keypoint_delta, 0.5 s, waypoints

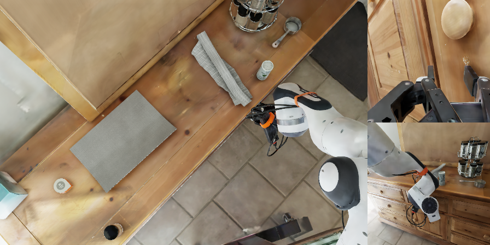R 266 1358 378, -65 73 23, -42 -59 68, 42. Camera 1160, 0 97 24, 100 0 0

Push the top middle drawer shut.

R523485477502503496498497502
